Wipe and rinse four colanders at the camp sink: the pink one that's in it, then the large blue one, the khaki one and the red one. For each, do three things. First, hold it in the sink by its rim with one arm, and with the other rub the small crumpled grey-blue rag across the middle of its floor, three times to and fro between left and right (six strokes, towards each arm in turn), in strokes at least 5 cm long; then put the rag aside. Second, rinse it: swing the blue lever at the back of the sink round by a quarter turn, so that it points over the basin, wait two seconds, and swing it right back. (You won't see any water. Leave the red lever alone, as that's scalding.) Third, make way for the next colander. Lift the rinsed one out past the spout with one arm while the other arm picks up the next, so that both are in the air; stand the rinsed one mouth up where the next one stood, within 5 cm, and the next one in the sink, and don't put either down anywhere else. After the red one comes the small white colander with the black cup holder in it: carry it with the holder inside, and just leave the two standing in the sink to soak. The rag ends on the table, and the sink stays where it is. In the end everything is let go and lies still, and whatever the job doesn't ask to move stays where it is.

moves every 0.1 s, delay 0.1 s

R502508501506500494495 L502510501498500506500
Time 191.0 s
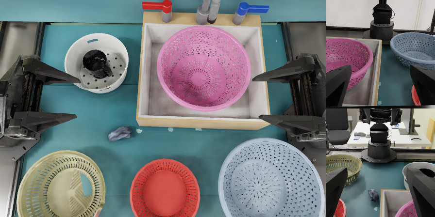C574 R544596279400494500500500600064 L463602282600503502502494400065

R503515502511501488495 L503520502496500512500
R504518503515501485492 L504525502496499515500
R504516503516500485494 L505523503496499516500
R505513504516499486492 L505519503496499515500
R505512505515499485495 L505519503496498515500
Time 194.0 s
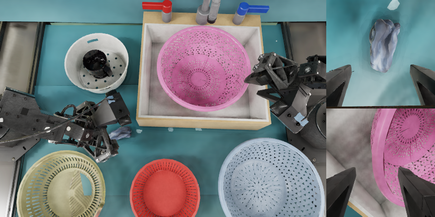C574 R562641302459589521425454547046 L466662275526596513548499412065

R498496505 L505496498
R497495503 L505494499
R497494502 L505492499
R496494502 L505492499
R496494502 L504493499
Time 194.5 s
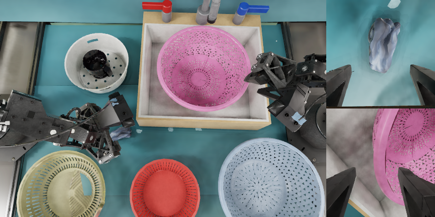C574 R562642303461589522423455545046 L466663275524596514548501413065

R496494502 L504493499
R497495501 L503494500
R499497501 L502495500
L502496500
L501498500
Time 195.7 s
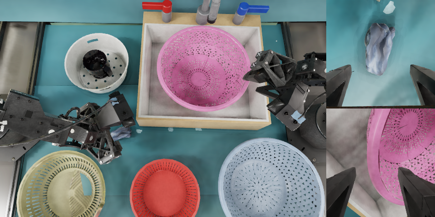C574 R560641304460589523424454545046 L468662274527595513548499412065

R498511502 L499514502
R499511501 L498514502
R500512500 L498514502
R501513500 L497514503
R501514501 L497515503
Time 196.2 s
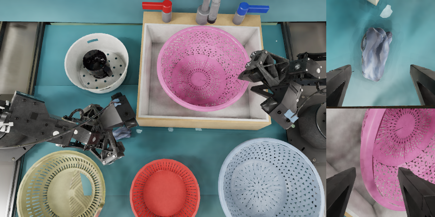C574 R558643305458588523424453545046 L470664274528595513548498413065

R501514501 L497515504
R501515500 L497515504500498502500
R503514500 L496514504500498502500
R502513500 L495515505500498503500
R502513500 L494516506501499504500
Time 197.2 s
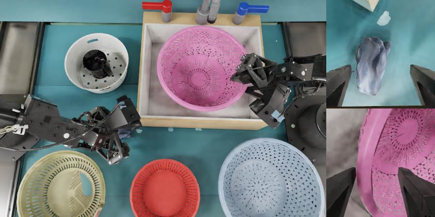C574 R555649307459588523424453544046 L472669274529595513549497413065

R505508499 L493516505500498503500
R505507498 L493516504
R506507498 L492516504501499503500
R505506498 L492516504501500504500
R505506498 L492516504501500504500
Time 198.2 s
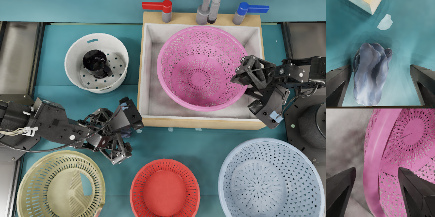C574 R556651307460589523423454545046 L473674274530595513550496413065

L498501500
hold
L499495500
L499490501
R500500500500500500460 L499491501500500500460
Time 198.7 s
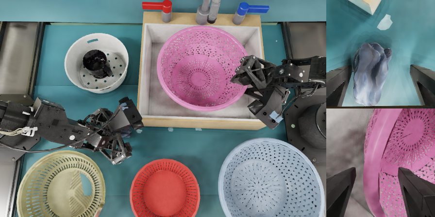C574 R556651307460589523423454545046 L473673274529595514551497414065

R500500500500500500460 L499495501500500500460
R500500500500500500469 L500498500500501500460
R500500500500500500489 L499500501500501501465
R500500500500500500492 L500499501500500500466
R500500500500500500492 L500499501500500500467
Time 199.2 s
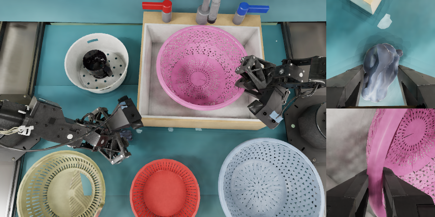C574 R556651307460589523423454545008 L473672274529595513550497414034

R500500500500500500492
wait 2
L500494501
L500490501
L500490500
L500491501
L500492501
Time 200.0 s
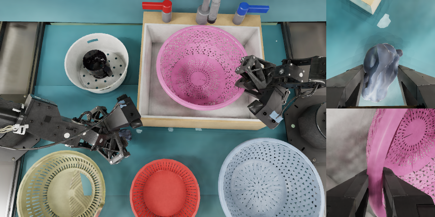C574 R556651307460589523423454545008 L473668274529595513550496414034

L501491500
L501491501
L500492501
L501492501
L501495501
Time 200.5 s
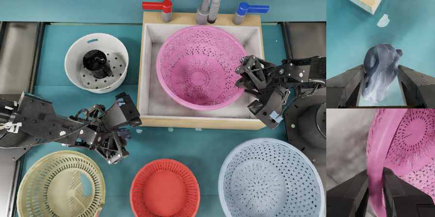C574 R556651307460589523423454545008 L473665274529595513550496413034

hold
hold
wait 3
L507490495500505501490
L515478488500510501490
L525467489499514502490
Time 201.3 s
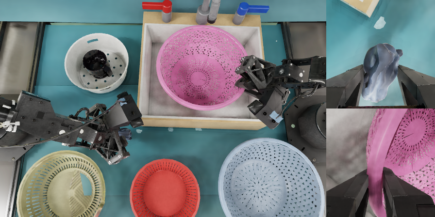C574 R556651307460589523423454545008 L475661273529595512545497411034

L530461491499516502490
L532465501498514502490
L530472509498511502490
L528481517499510503490
L527484520499509503490
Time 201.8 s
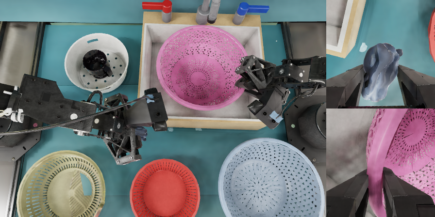C574 R556651307460589523423454545008 L487646273529595504524497403034

L527487522499509502490
L527489523499510502490
L528490525499510502490
L528490526498509502490
L527492526498509502490
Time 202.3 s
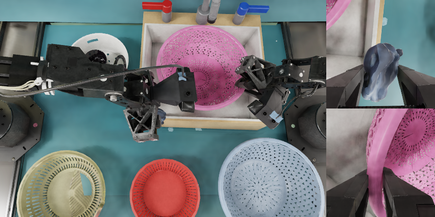C574 R556651307460589523423454545008 L500638284527596498505497400034

L527493526498510502490
L527496527498510501490
L527498528498510501490
L526504528497510502490
L526508528497511502490
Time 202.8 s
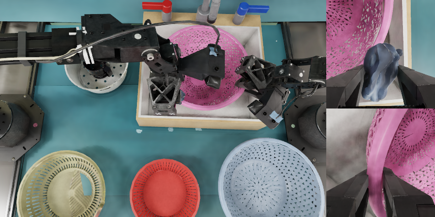C574 R556651307460589523423454545008 L512636297524597492487495401034

L523516526497511502490
L520521525497511501490
L515528521497511501490
L512531519497510501490
L509531519496509501490
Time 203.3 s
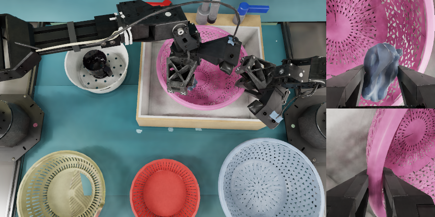C574 R556651307460589523423454545008 L519646308519597485469492405034

L507530520496509501490
L506527524497508502490
L505522525497507502490
L504515519497505501490
L503514510498503500490
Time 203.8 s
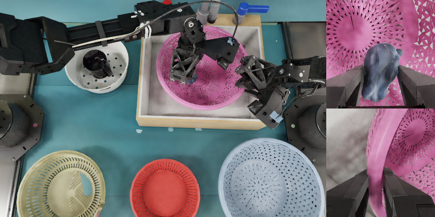C574 R556651307460589523423454545008 L521658318514597480458488410034

L502514503
L502514499
L502509498
L500511497
L499511496
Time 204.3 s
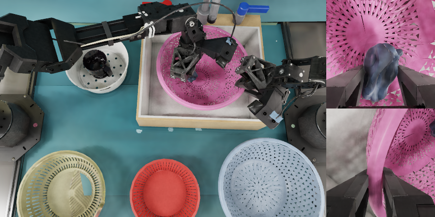C574 R556651307460589523423454545008 L522662320514597480456488411034

L498512496
L498512496
L498512497
L498511497
L498509496
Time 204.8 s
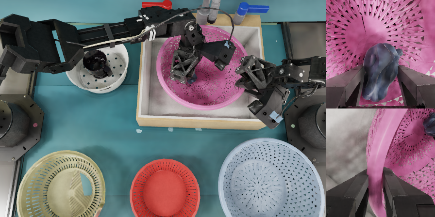C574 R556651307460589523423454545008 L522666321515597480456488411034

L498506496
L498505497
L498505496
L498505496
L498505496
L498505496
L498505496
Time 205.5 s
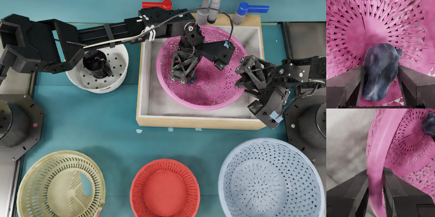C574 R556651307460589523423454545008 L522666321515597479456488411034

L498505496
L498505496
L505506497499500497490
L512508497499500492490
L523506497499501485490
L529506497500501481490
L532505496499500479490
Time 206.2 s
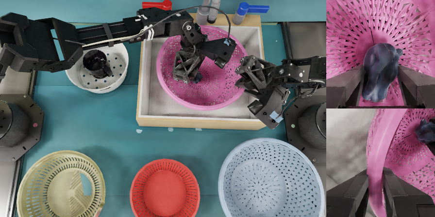C574 R556651307460589523423454545008 L530666321531593478454495411034

L532504495499499479490
L528503494499499482490
L523503495499499485490
L506504495499500497490
L491505495499500507490
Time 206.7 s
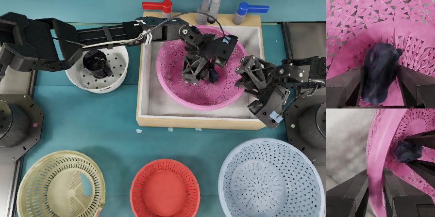C574 R556651307460589523424454545008 L541666321554582479455507411034

L477507494499500516490
L468507495499500522490
L463509496499501525490
L461509497500501525490
L465508498500500522490
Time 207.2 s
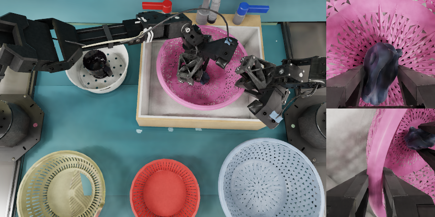C574 R556651307460589523424454545008 L531666320534592478454495411034

L470507499500500519490
L488507499500500508490
L505508498500500498490
L520506499500500488490
L528506498499500482490
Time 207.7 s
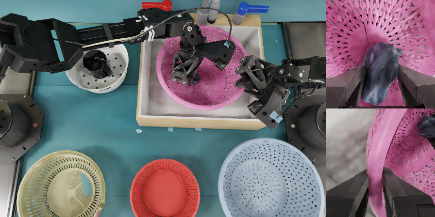C574 R556651307460589523423454545008 L527666320525594478455492411034

L532504497499500479490
L532504498499499479490
L527502496500499482490
L522503496499499485490
L505504495499500497490
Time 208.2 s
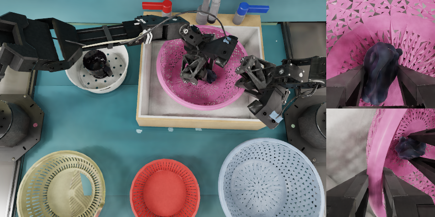C574 R556651307460589523423454545008 L539666321551583479454505411034

L491505495499500507490
L477506496499500516490
L468507495499500521490
L463508496499501525490
L461508497500501526490
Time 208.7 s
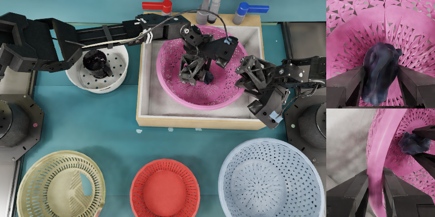C574 R556651307460589523423454545008 L534666320540589478455499411034

L465508498500501523490
L471507499500500519490
L489507499500500507490
L505507499500500497490
L519506499500500488490
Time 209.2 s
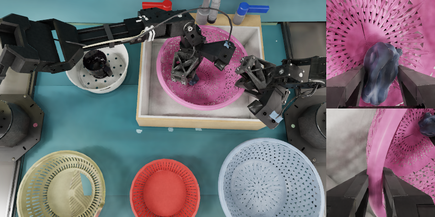C574 R556651307460589523423454545008 L525666320521595478455489411034

L527506498500500482490
L531505498500499479490
L532503497499499479490
L527503496499500482490
L523502496499499485490
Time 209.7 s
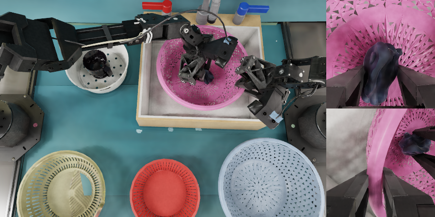C574 R556651307460589523423454545008 L538666320549585478453504412034

L506504497499499497490
L491504497499499507490
L476506496499500516490
L470507496499500520490
L475507497499501516490
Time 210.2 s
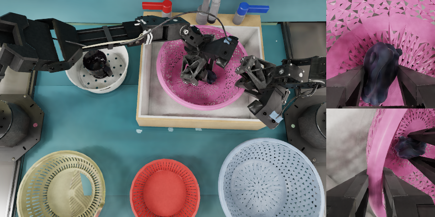C574 R556651307460589523423454545008 L536666320544587478455500411034

L477507497500501515490
L477508498500500515490
L478508498500500515490
L480508498500500513490
L486507499500500509490
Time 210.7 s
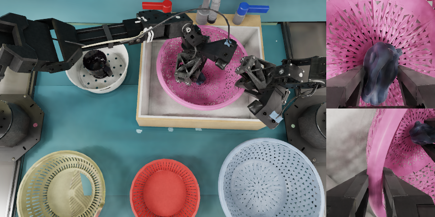C574 R556651307460589523423454545008 L529666320529593478455493411034

L488508498499500508490
L488507498499500508490
L487507499499500509490
L487507499500500509490
L488507500500499508490
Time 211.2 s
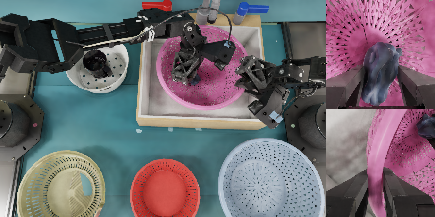C574 R556651307460589523423454545008 L525666320520595478455489412034

L491507500500499506490
L494507499500500505490
L496507499500500504490
L496507500500499503490
L496507499
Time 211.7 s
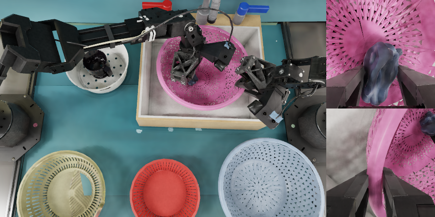C574 R556651307460589523423454545008 L523666320516596478455487412034

L496507499
L495507499
L496506499
L496493499
L495481499
L494469491501494501490
L496459484502490497490
L498453481503489494490
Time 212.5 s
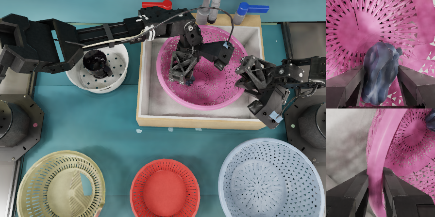C574 R556651307460589523423454545008 L520665319513597478460485409034

R500500500500500500523 L497450478503489493490
R500499500500500500523 L493449481503488494490
R500500500500500500517 L491452485503489494490
L486454486504488495490
L480456486504487496490
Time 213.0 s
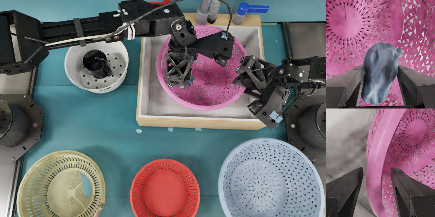C574 R556651307460589523423454545030 L516648312522597486479491403034

L483465487503490497490
L478472487503490497490
L472478486503488497490
R505488497 L466483485503487497490
R510476494 L464487484503488497490
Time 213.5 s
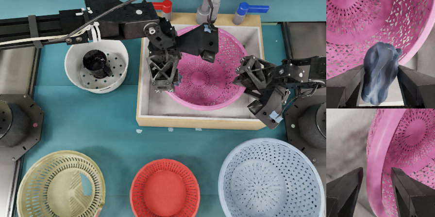C574 R557650307460589523424454545030 L505639307525597494498495400034

R513468501500504502505 L463493484502488498490
R512466508500508503505 L463496485502488498490
R510469519500515504508 L463501485502488498490
R509474528499520505505 L464503485502489498490
R507479533500521506507 L465507485502489498490
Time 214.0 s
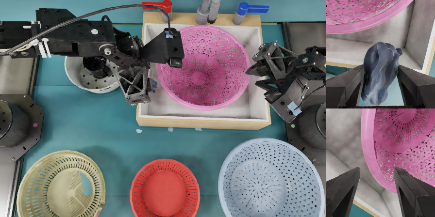C574 R563639311461588528434452558039 L489640301526596502517497401034

R507482535500521506505 L466510486502489499490
R505485536499521506500 L467514486502489499490
R504488537499521507500 L468517486502489499490
R503490538499521507500 L472523486502489499490
R503491538499521507500 L476526486502490499490
